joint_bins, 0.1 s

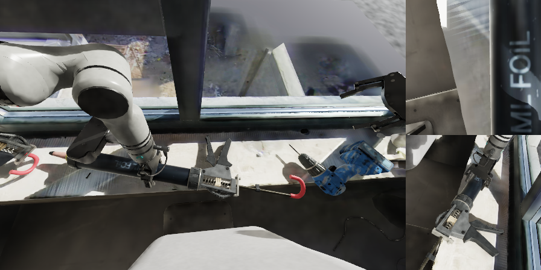R joints 17 67 -66 -71 -79 -117 78, 266 -306 280, 5 65 -76, 96 17 21, 64. L joints -59 -90 154 93 -76 -74 -154, 203 142 43, -17 4 -99, 96 -22 -17, 63. Camera 124 28 501, 39 -8 -92, -6 -100 6

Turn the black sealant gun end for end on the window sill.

128 128 128 128 128 128 128 255 124 135 122 134 121 122 127 255
